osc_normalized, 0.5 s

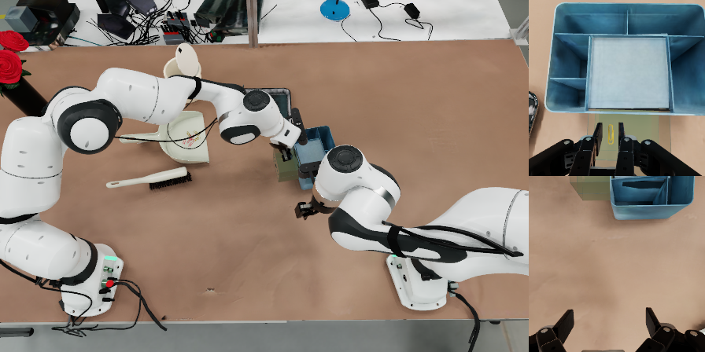R 113 -196 186, 0 -1 -100, 19 -98 1, 88. L 375 -121 87, 6 -29 -95, -98 -19 0, 24. Camera -192 -29 1141, 41 -1 -91, -2 -100 0

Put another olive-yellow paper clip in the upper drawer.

[0.000, 0.000, 0.000, 0.000, 0.000, 0.000, -1.00, 0.094, 0.244, 0.190, 0.057, -0.026, -0.206, 0.45]
